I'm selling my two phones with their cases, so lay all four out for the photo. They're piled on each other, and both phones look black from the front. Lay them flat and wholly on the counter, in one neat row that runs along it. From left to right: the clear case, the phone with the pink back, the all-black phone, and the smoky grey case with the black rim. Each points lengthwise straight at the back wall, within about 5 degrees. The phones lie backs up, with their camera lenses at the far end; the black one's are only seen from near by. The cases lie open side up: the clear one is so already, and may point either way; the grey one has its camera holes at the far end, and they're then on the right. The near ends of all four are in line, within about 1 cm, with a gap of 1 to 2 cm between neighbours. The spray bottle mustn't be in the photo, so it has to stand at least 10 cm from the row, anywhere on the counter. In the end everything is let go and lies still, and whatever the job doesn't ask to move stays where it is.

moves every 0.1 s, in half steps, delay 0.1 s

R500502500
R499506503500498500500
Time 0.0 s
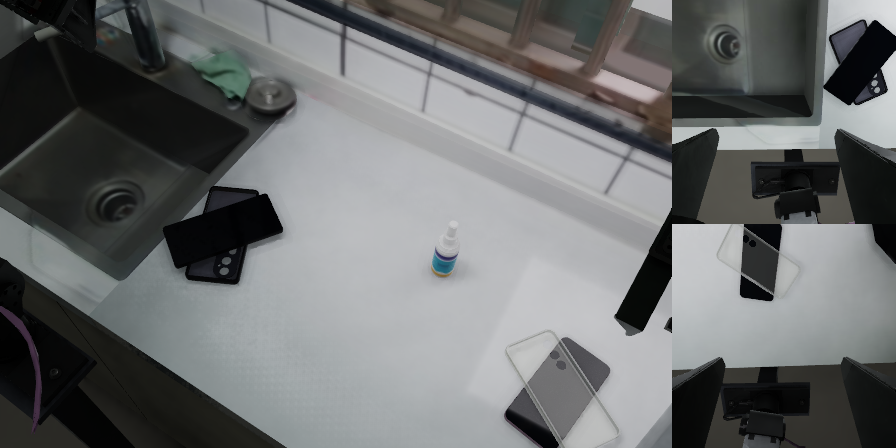C554 R573624308527589536584496447087 L422621403526588540585499447087

R499516507497492499500
R500524512496486497500
R500540521495476496500
R497552527493466495500
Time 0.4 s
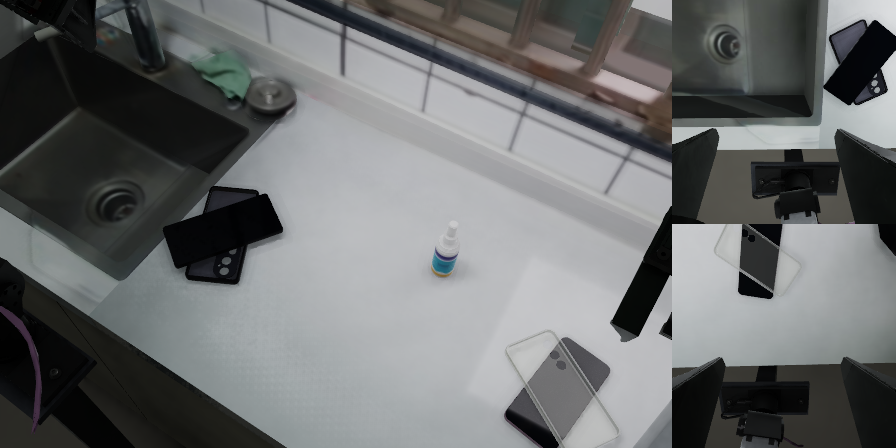C554 R573628308525591534586496449087 L422621403526588540585499447087

R491562530490458494500
R491566533491454491500
R491546525494462494500
R493546524493462495500
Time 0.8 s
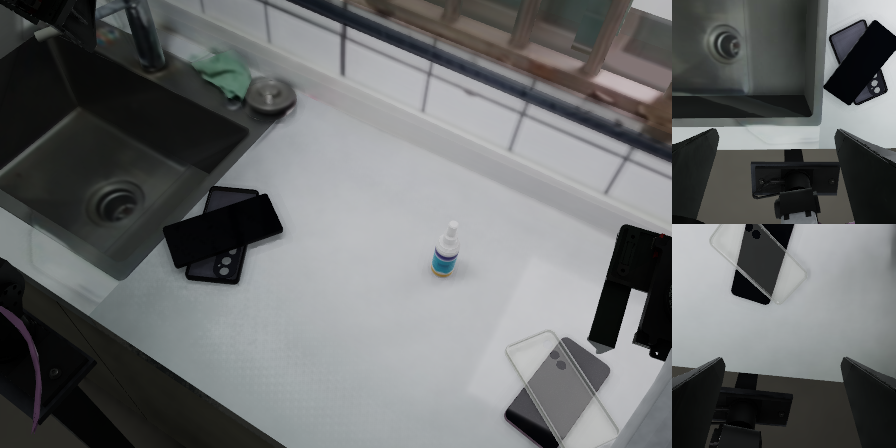C554 R573640313520593532593492465087 L422621403526588540585499447087

R495554532494458494500
R493550529494464497500
R491558530490462499500
R494564535491458496500
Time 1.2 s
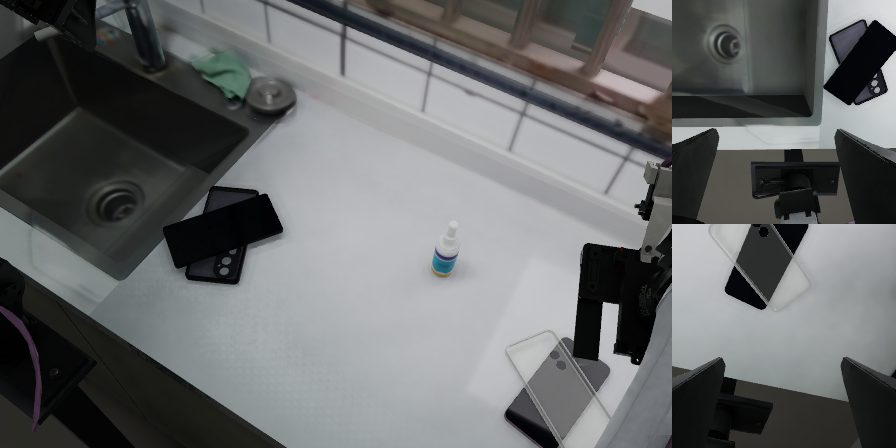C554 R572649316516594530598489482087 L422621403526588540585499447087

R493554529492464498500
R492558527490462499500
R494562535491458496500
R494552531494464497500
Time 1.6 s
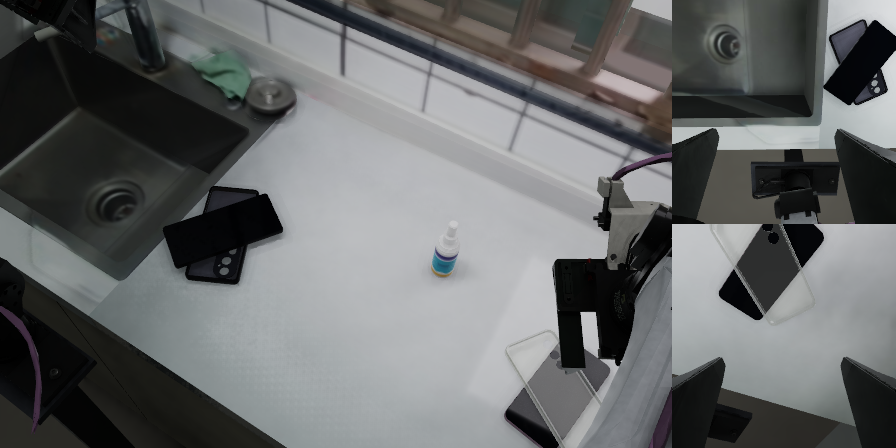C554 R572659320512595528599487500087 L422621403526588540585499447087

R492560527490462499500
R495564532491460496500
R493554529492466498500
R492558523490468499500
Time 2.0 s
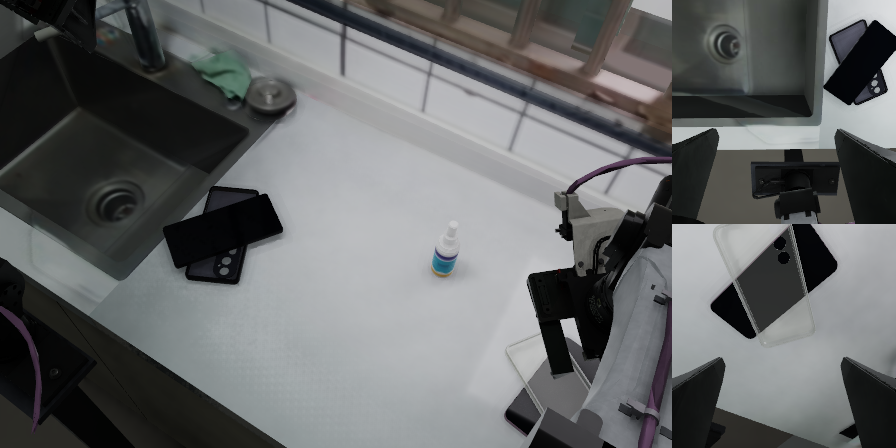C554 R571669324508597524598487518087 L422621403526588540585499447087

R498550522494470497500
R498550522494472497500
R497548515493476499500
R497540515495482498500
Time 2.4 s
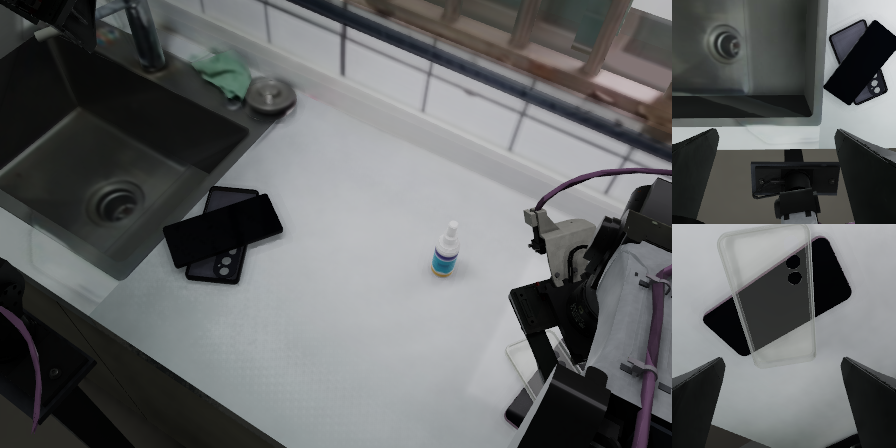C554 R570678327505598521594488531087 L422621403526588540585499447087

R498532513496484497500
R498526513497488499500
R499520510497490499500
R500520509497492499500
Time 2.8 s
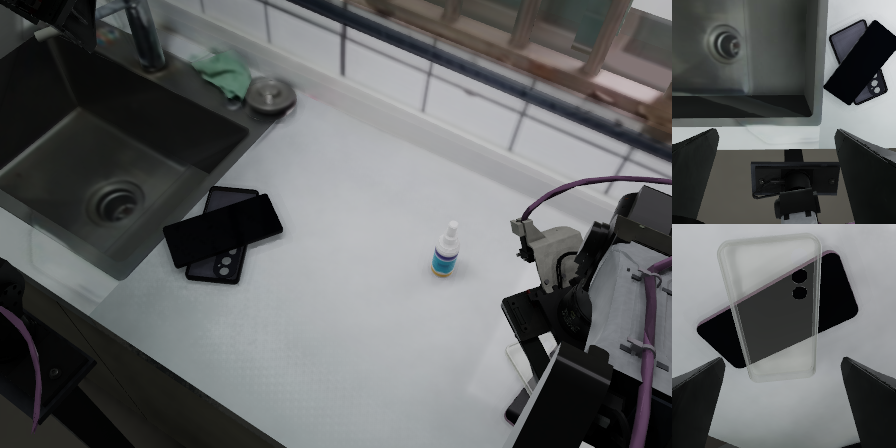C554 R570682328504598519593489536087 L422621403526588540585499447087

R498520508499492498500
R498522508497492499500
R497518506497494499500
R499514507
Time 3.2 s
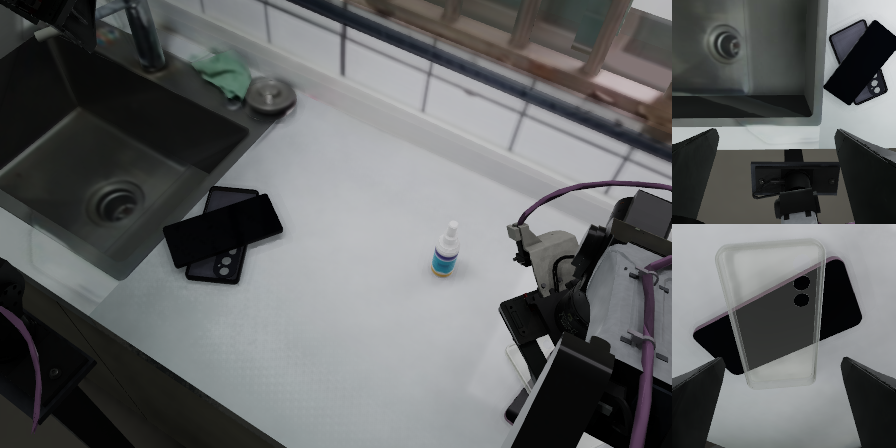C554 R570685328503598518592490538087 L422621403526588540585499447087

R499510507
R499508507
R498508505
R498506505
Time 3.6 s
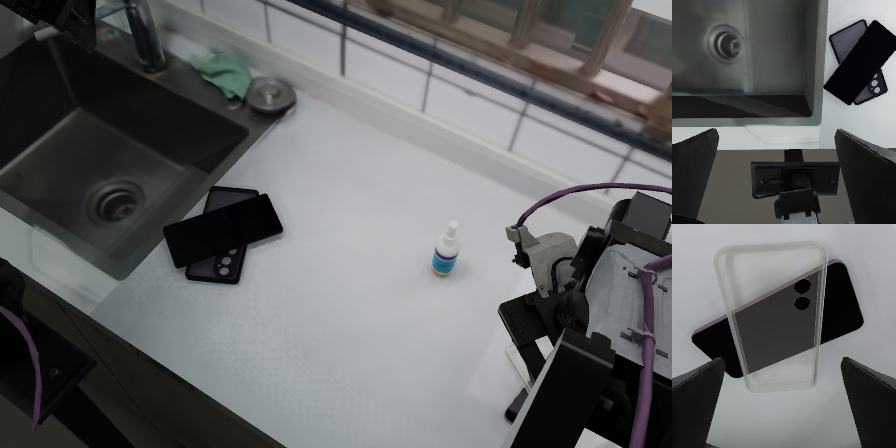C554 R570686328503598518592490538087 L422621403526588540585499447087

R498506505
R498506505
R498506505
R499506507
R499506507
R499506507
R499506507
R499504507
R499506507
R498504505
R500502504
R500502504
R500502504
R500502504
R500502504
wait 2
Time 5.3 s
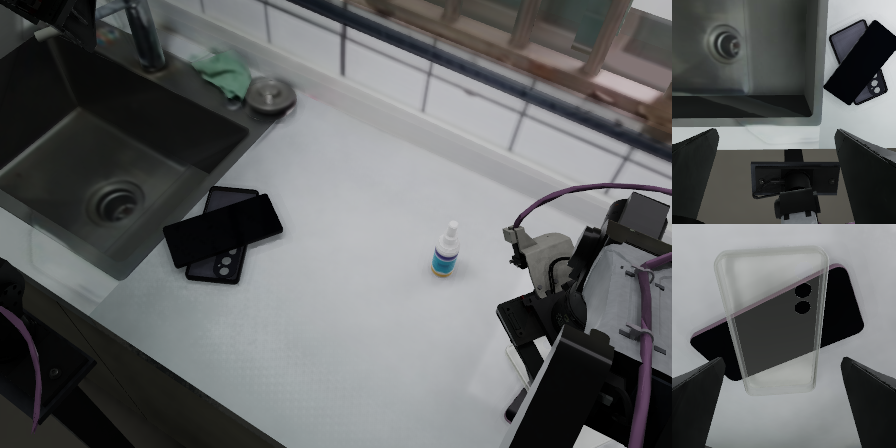C554 R570687328503598518591490539087 L422621403526588540585499447087

hold
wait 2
R500504500
R500508500498500501500
R498520496495500503500
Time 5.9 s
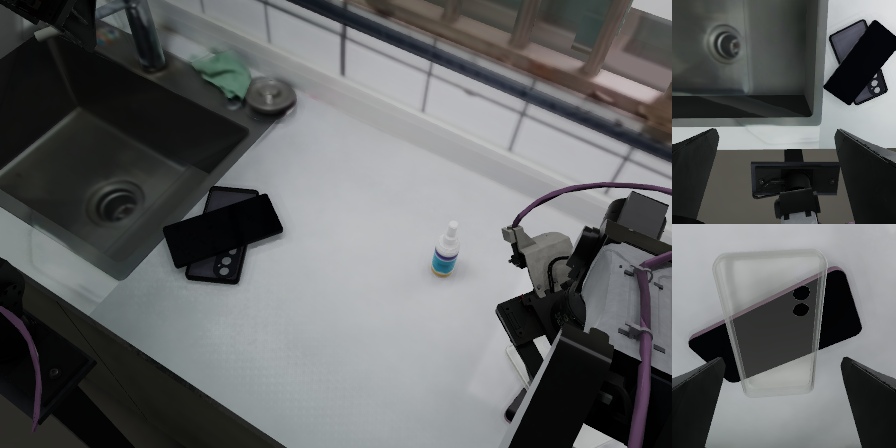C554 R570687329503598518591489540087 L422621403526588540585499447087

R497528495491498505500
R496524497493498504500
R496520497495500503500
R497516499496500502500
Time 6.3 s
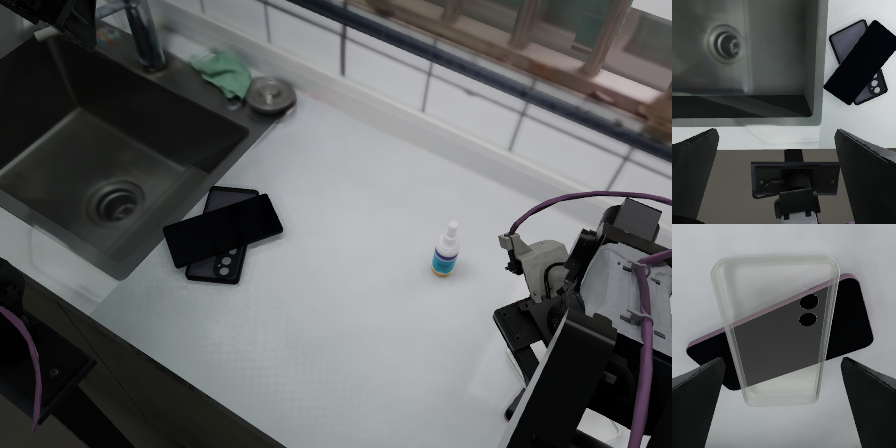C554 R569691328501599514591493541087 L422621403526588540585499447087

R499516498
R498518496495500503500
R497514495
R498512496
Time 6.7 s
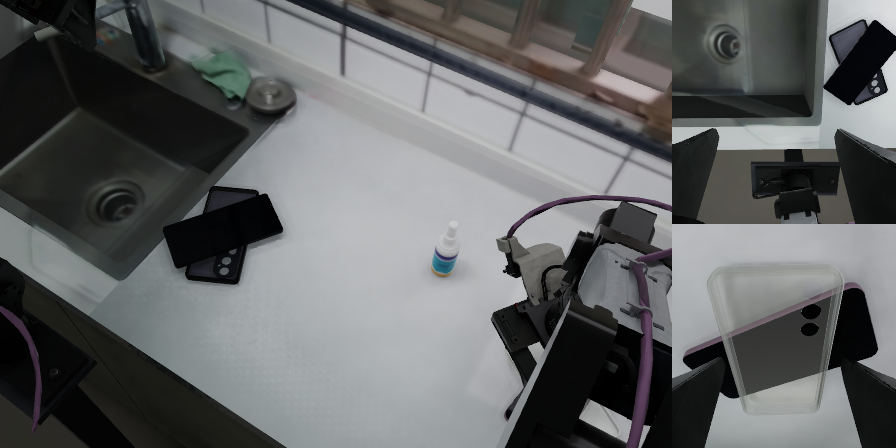C554 R569693328500599512591495541087 L422621403526588540585499447087

R498510496496500502500
R499508498
R499506498
hold
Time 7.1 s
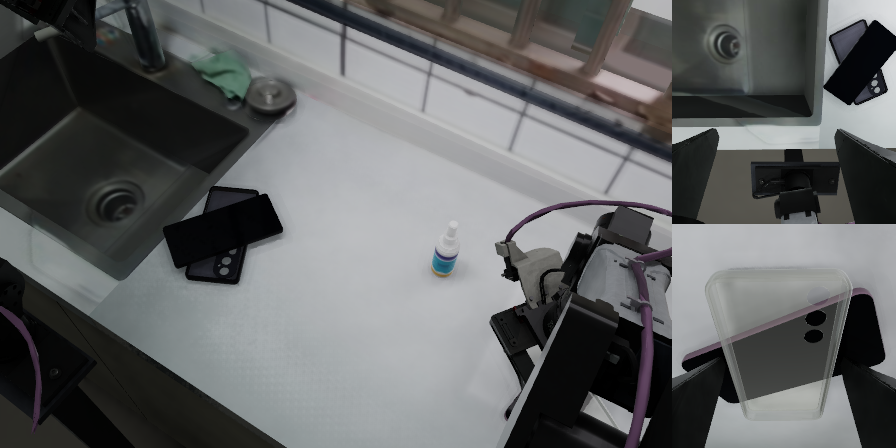C554 R569695328499599511591496541087 L422621403526588540585499447087

hold
R499500498500500500460
R500500500500500500460
R500500500500500500460
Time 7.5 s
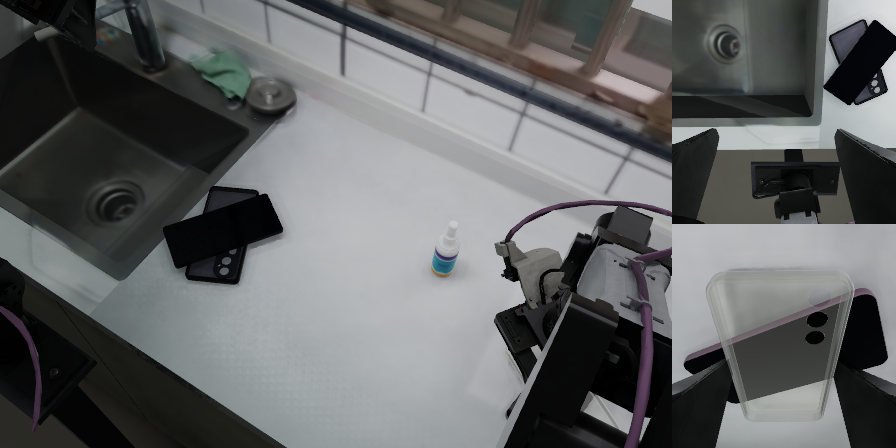C554 R569695328500599511591496541074 L422621403526588540585499447087

R500500500500500500460
R500500500500500500460
R499488498
R499476498504500498490
R499464498507500496490
R500452500511500494490
R496434500516502491490
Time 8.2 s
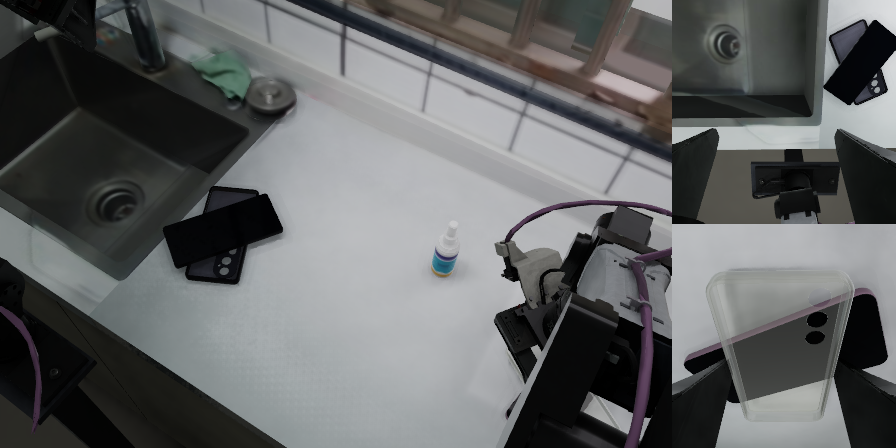C554 R569695328500599511591496541074 L422621403526588540585499447087

R493424499518502492490
R472426495517506493490
R453434489516512496490
R429452487512520500490
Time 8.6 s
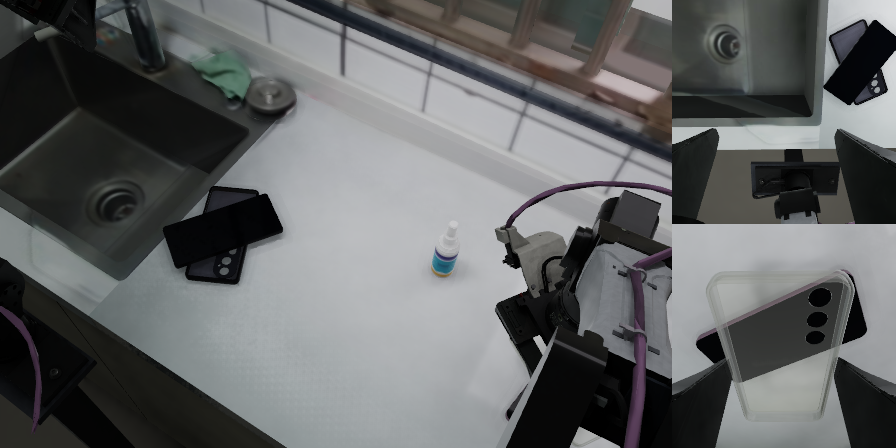C554 R567685329504598519590488541074 L422621403526588540585499447087

R419466485509526504490
R425478484506528506490
R425484484504532507490
R423484488504534507490
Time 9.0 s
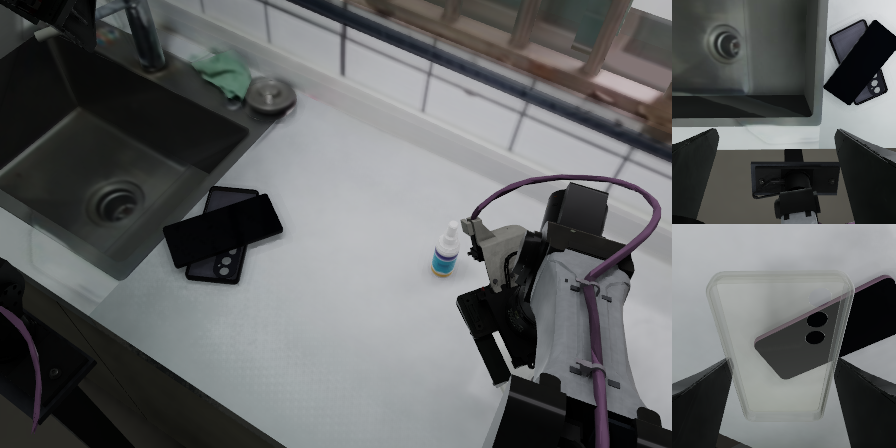C554 R555682328504598521593489535074 L422621403526588540585499447087

R415484490504536507490
R438484491503532505490
R439486493503534505490
R434486493503536505490
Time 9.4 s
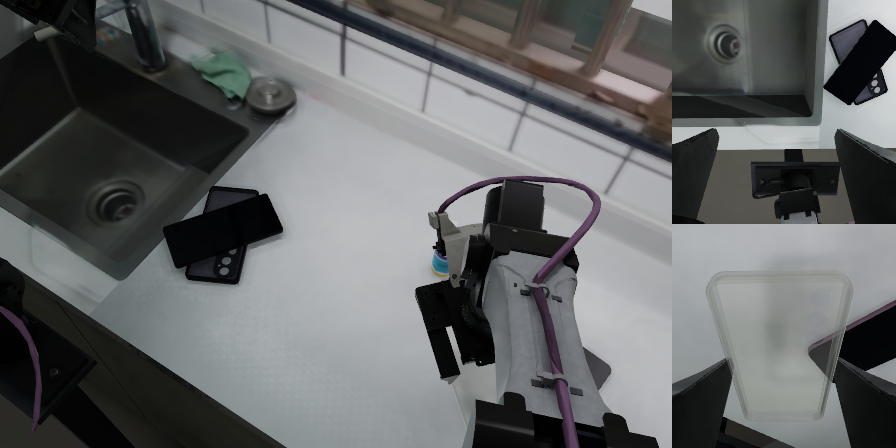C554 R542682328503598520596492525074 L422621403526588540585499447087

R416486494504536507490
R439484493504532507490
R441484496504534507490
R436482501504536507490
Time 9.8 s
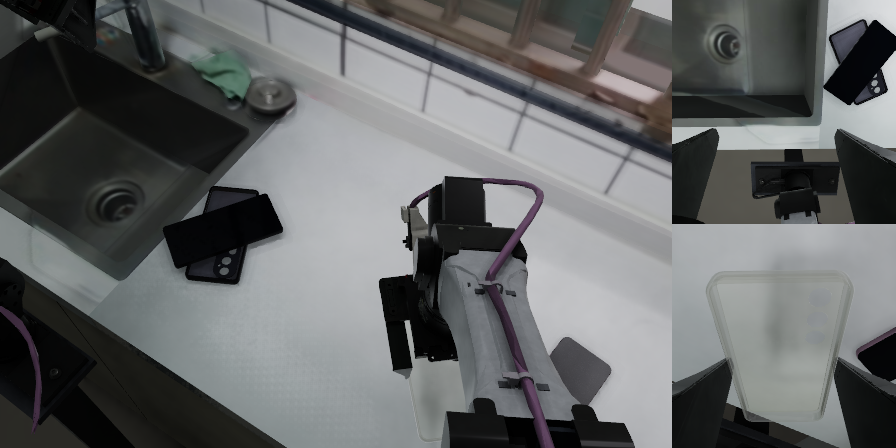C554 R530682328503598519599495514074 L422621403526588540585499447087

R419482506505538509490
R440482508506532506490
R441480517506536506490
R437480526506536506490
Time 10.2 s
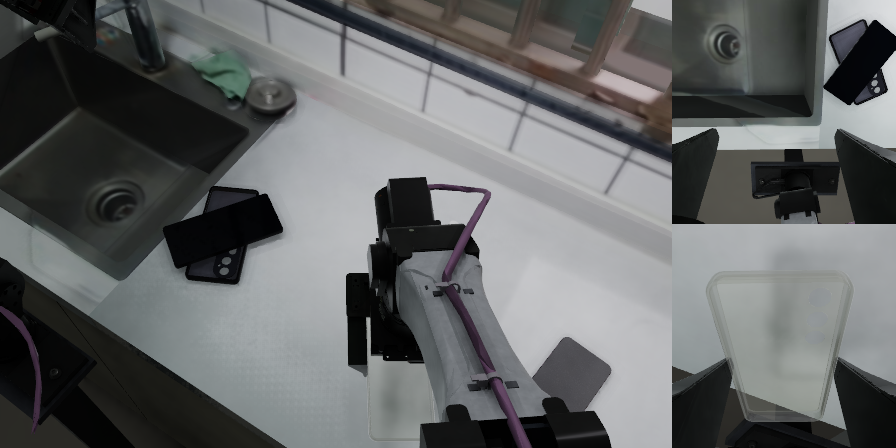C554 R518682327502598518600497503074 L422621403526588540585499447087

R422478532505538509490
R442480527506534506490
R441480530507536508490
R435478536507536508490
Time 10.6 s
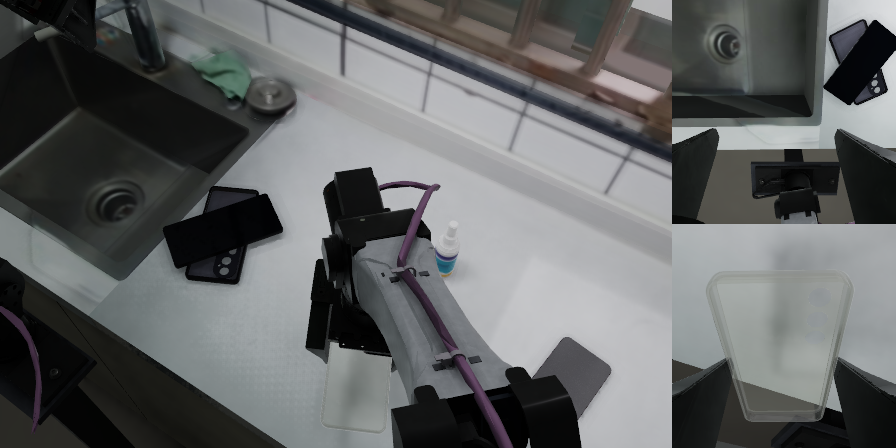C554 R507682330502598518600500490074 L422621403526588540585499447087

R423478542505538509490
R443480534504532507490
R445480537506534506490
R439480543506536506490
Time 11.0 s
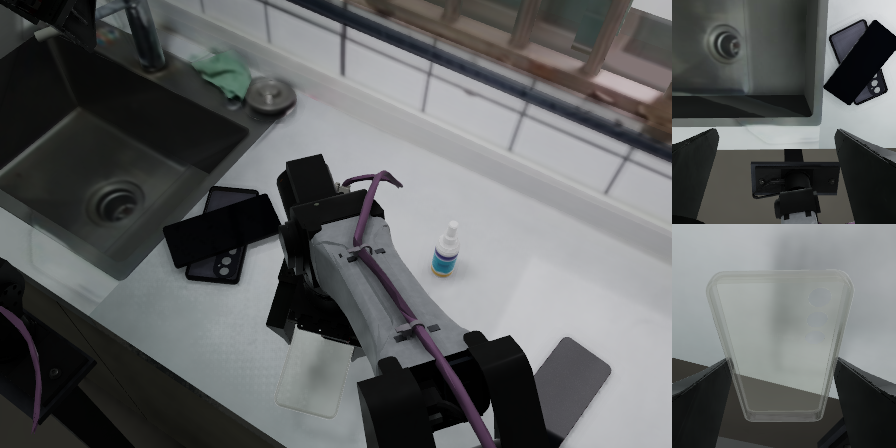C554 R496681334501598517597503478074 L422621403526588540585499447087

R424480553507538508490
R449482540506530506490
R452488540504532507490
R451490543503534505490
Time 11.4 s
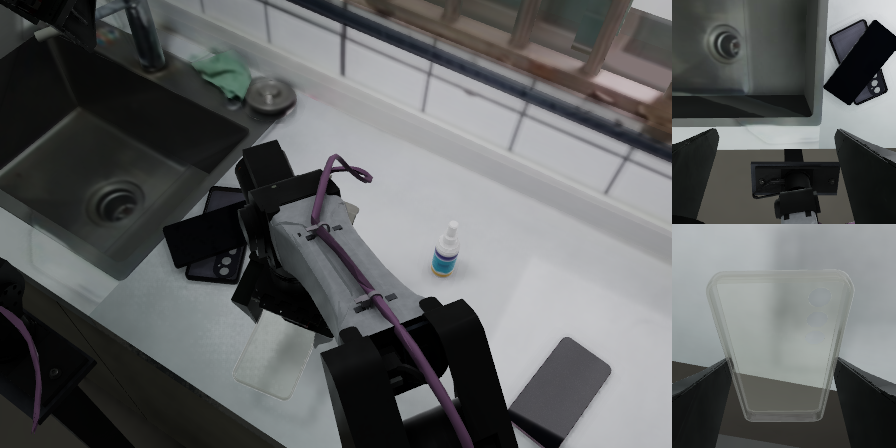C554 R486681339501598517594505466074 L422621403526588540585499447087

R454492541503528505490
R465506528499524503490
R478514521498522501490
R485508518500518500490
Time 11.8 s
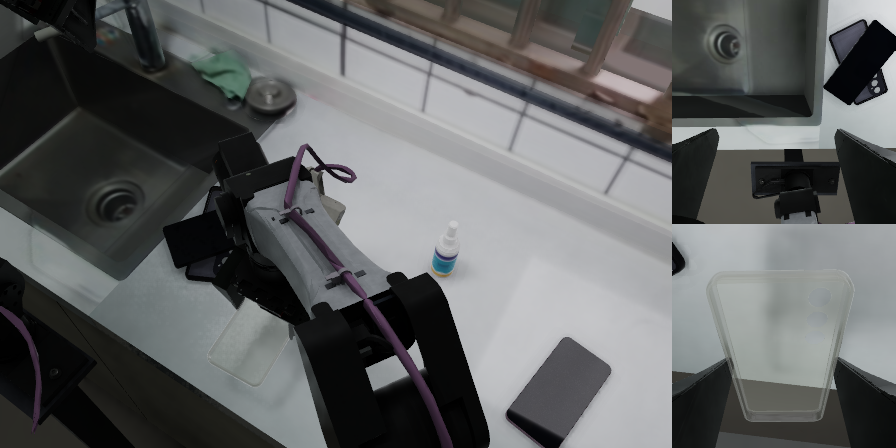C554 R480684344502599515589505456074 L422621403526588540585499447087

R492510511499514498490
R497506511502510499490
R499508510501508497490
R500508509501506497490
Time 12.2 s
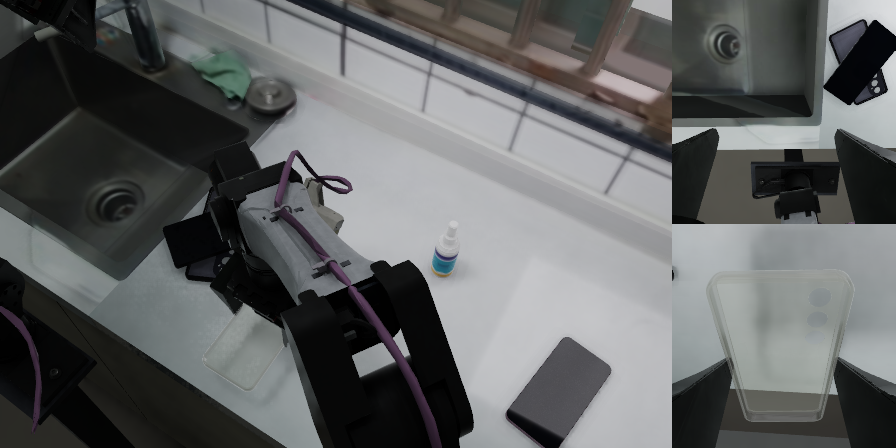C554 R479688343503599511587502451074 L422621403526588540585499447087

R500504509
R500502509
R502504508504504498490
R503510505
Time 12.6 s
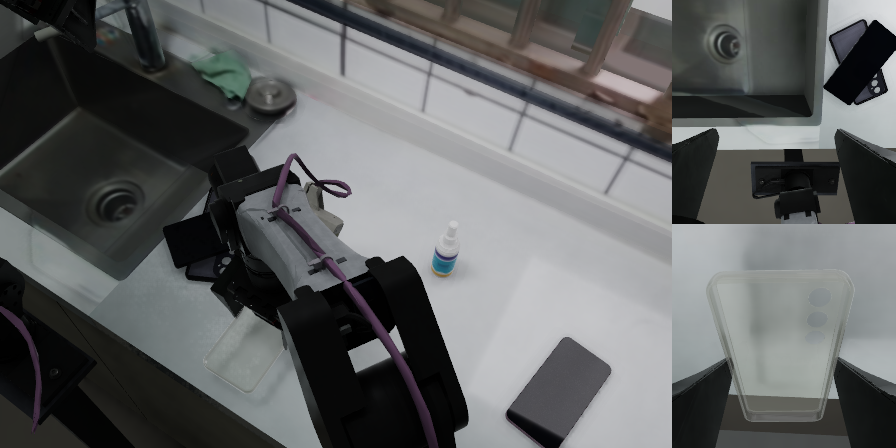C554 R478690343504599510587502451074 L422621403526588540585499447087

R505512502498504496490
R506512499
R506510499
R506504499
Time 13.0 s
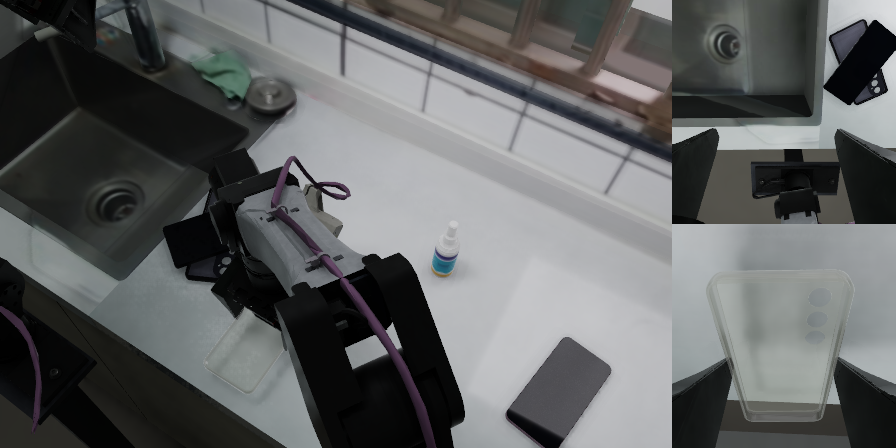C554 R478691344504599510587501451074 L422621403526588540585499447087

R506502499
R506502499
R504502500
R504502500
R505500502
R505500502
R504500503
R505500502
R504500503
R504500503
R504500503
R504500503
R505504502
R504508500
R504514498498502496490
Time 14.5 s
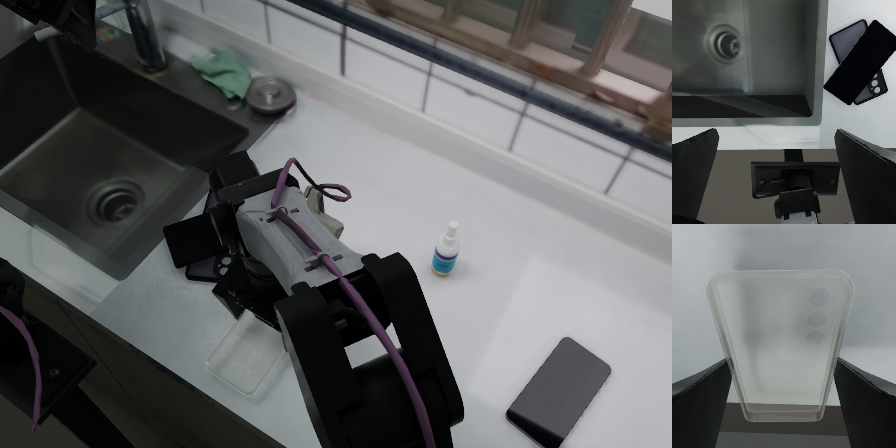C554 R479692343505599510587500450074 L422621403526588540585499447087

R504516498
R502518499496502497490
R502516499
R502514499496500497490
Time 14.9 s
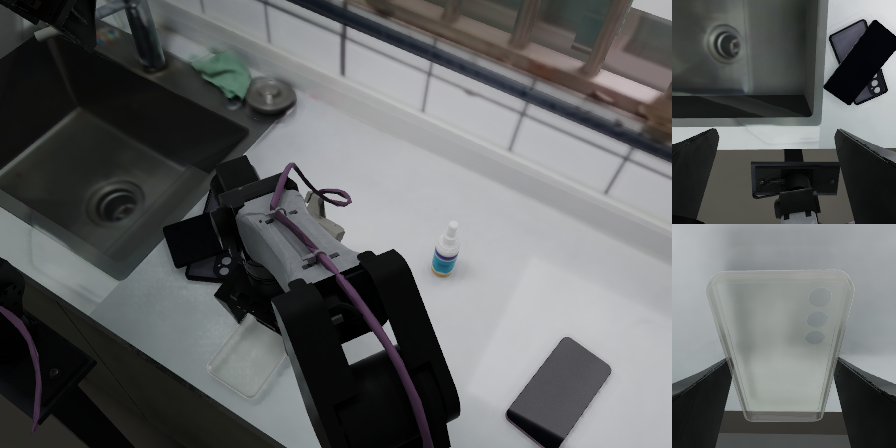C554 R479695343506599508586498450074 L422621403526588540585499447087

R502514499
R500510500
hold
hold
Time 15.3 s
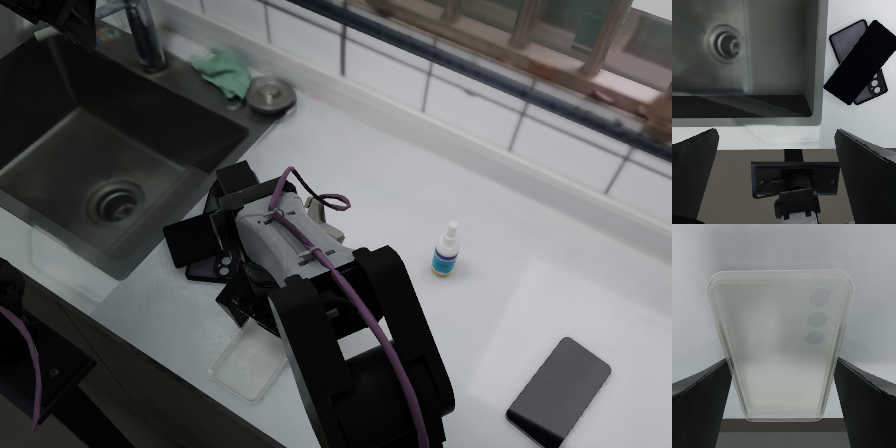C554 R479697343507600506586497450074 L422621403526588540585499447087

hold
hold
R499498503500500500514
R499498503500500500513
R499498503500500500512
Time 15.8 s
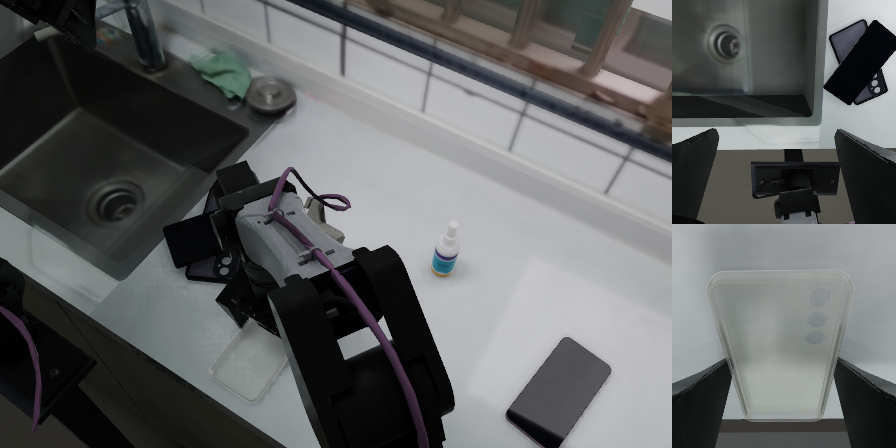C554 R479697342508600506586497450080 L422621403526588540585499447087

R499496503
R499496503
R499496503
R499484503503500501500
R499470503505500502500
R499458503506500503500
R498448505510500506500
R501430506516500507500
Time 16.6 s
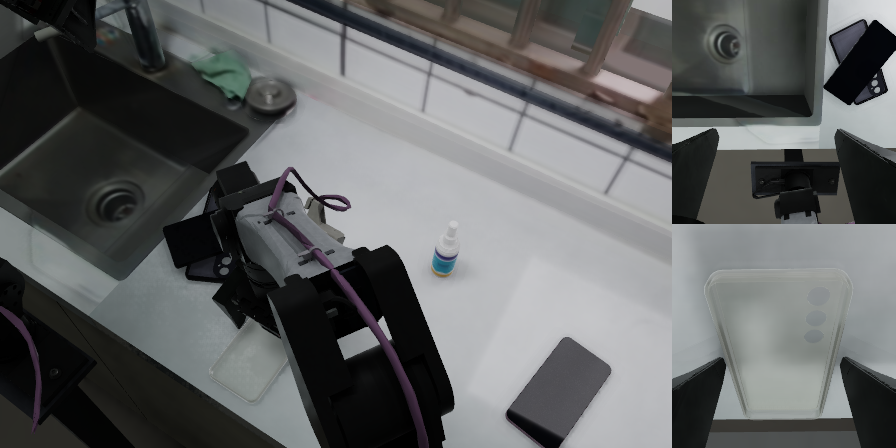C554 R480697342508600506586496450086 L422621403526588540585499447087

R502412508519502510500
R520410503519502510500
R538420495517504506500
R565444485511504503500
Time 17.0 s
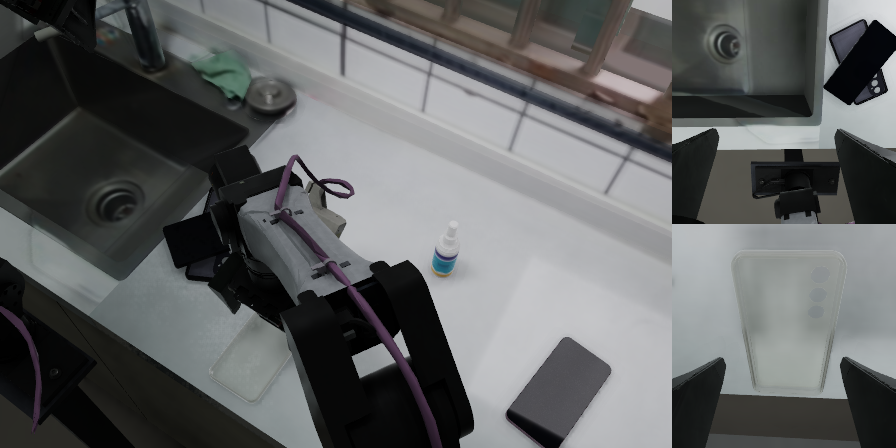C554 R479687343504599513586503450086 L422621403526588540585499447087

R591462482507506501500
R584472486506506499500
R580478488506504499500
R582480487506502499500
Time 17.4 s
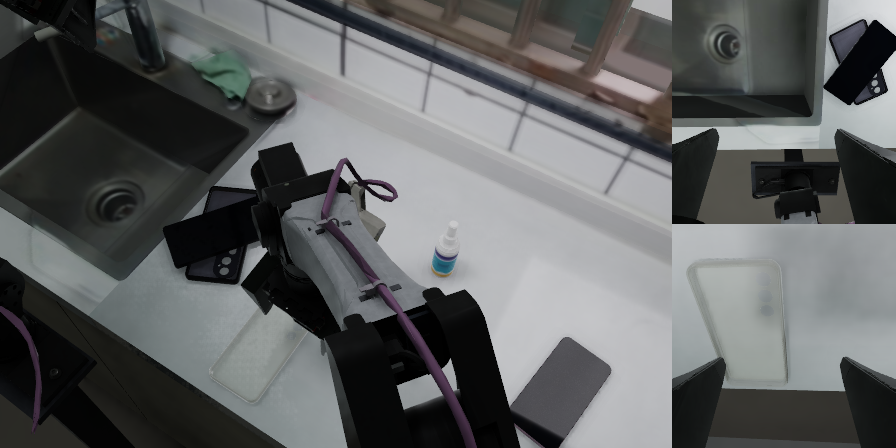C554 R491684340505599514584504446086 L422621403526588540585499447087

R594482485506504499500
R568480490506502499500
R567480488506500499500
R572484485506500499500
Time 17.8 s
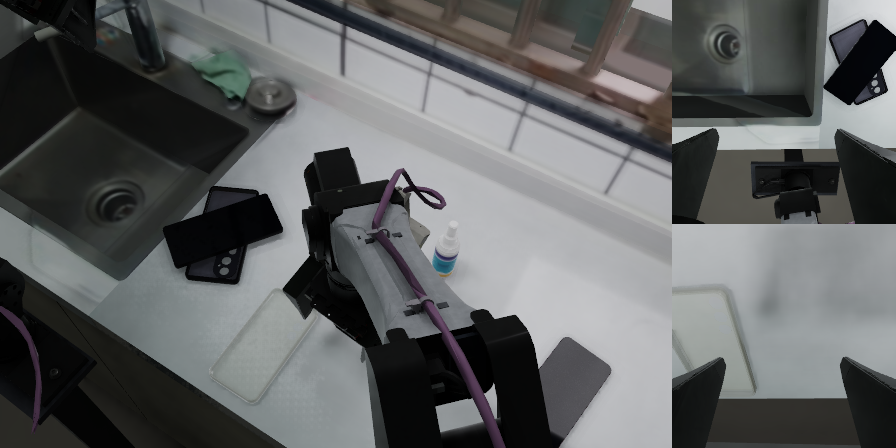C554 R503683338507599514582503443086 L422621403526588540585499447087

R592484481506502499500
R568482487506500499500
R566482487506500499500
R571484484
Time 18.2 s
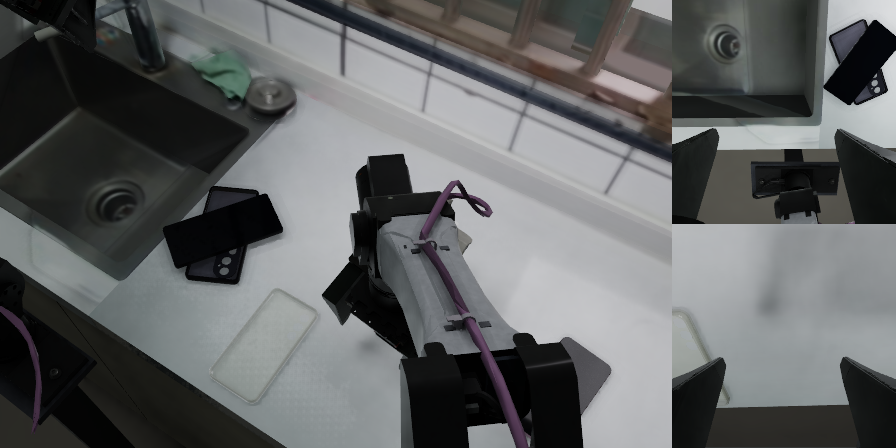C554 R514683336509599514580501441086 L422621403526588540585499447087

R589484479504502500500
R565482485507500501500
R560482485507498501500
R566484482507498501500
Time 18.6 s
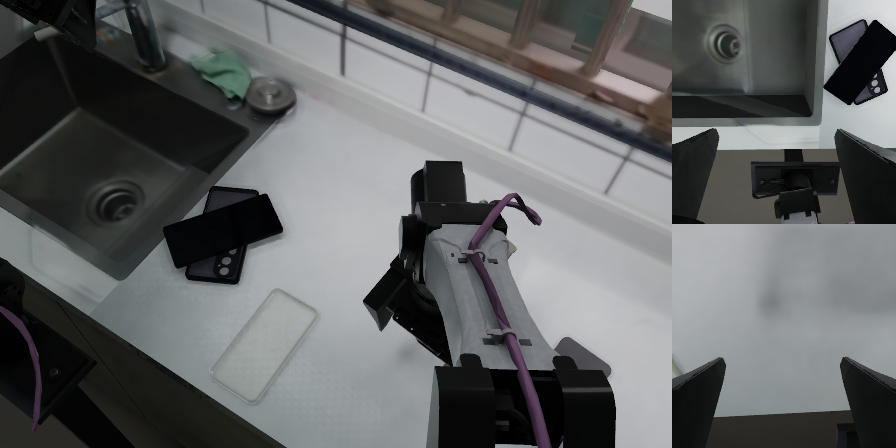C554 R526683334511598514578500438086 L422621403526588540585499447087

R582484480504502500500
R559484483
R558484482505498502500
R565482480507498501500
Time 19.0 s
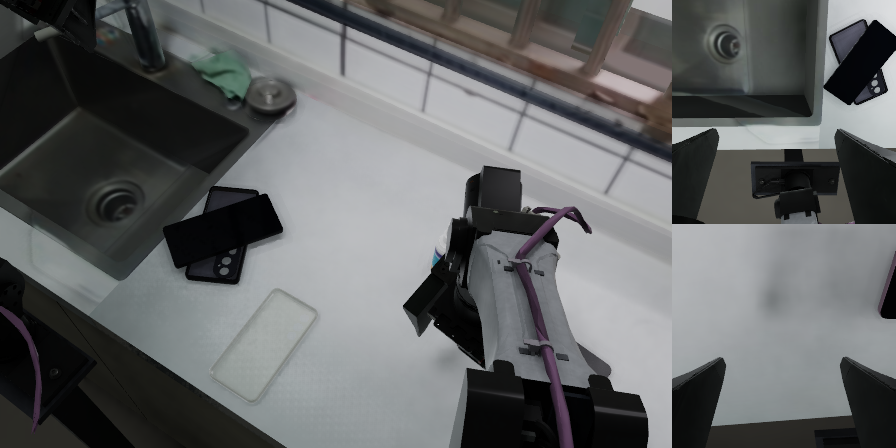C554 R538683332513598513576499436086 L422621403526588540585499447087

R581482478507500501500
R558484484507498501500
R558484484507496501500
R565484485507498501500
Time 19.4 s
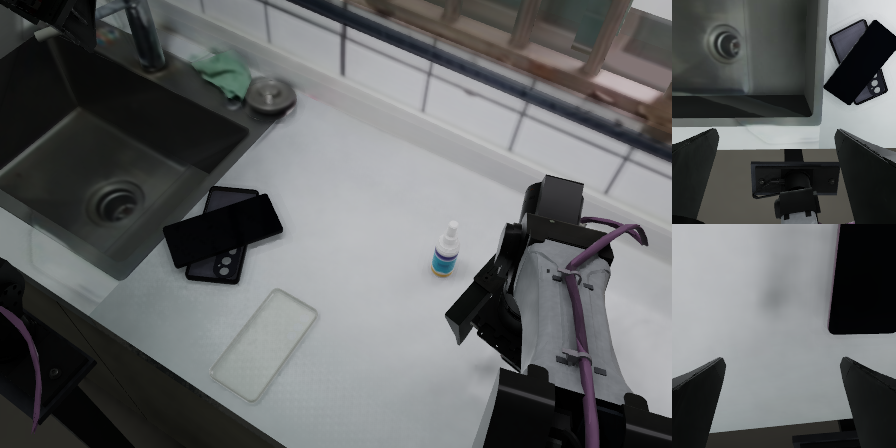C554 R549682329514598513575498433086 L422621403526588540585499447087

R582482482508500498500
R560482492508498498500
R562484496508496498500
R569486501508498498500
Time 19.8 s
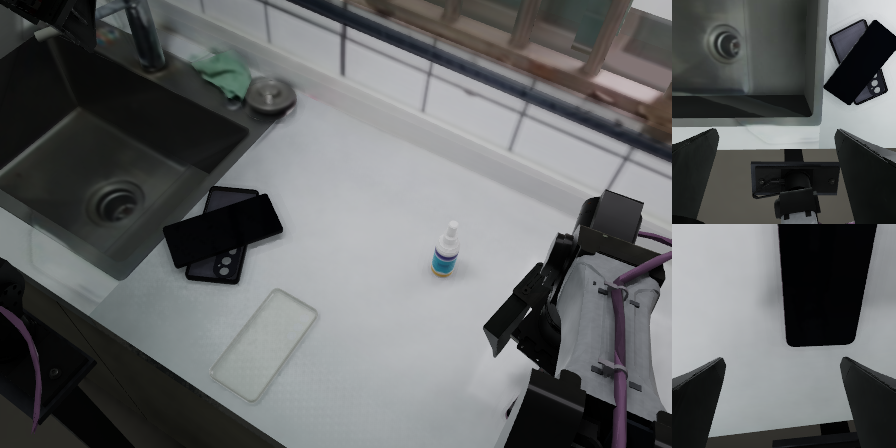C554 R560682325515598512573497432086 L422621403526588540585499447087

R573488501509500500500
R561498503505496502500
R550504507505494502500
R535504510505492502500
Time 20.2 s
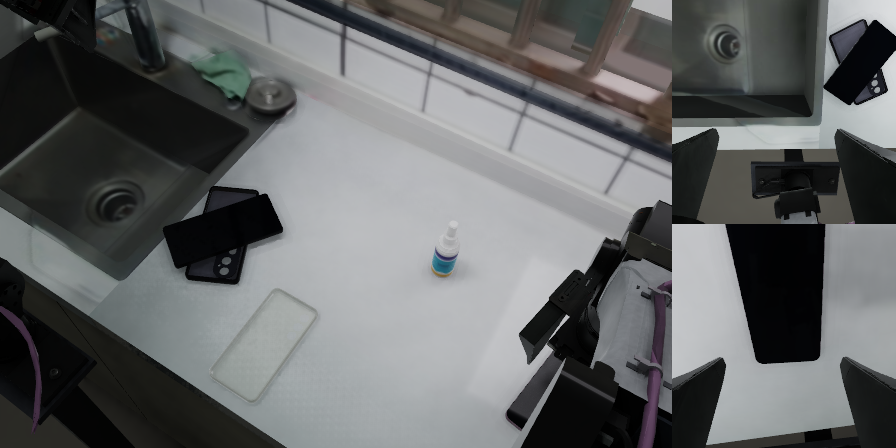C554 R570683323516598511572496430086 L422621403526588540585499447087

R520506512505492502500
R510506518506492503500
R505508518505494504500
R504506516505494504500
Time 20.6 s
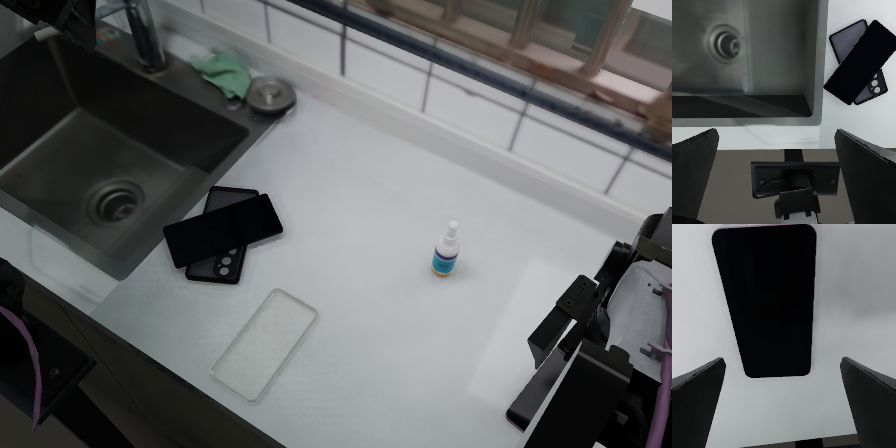C554 R572686323515598509574495432086 L422621403526588540585499447087

R502502517506494503500
R499500519508494502500
R496502518506494503500
R497502515505496504500
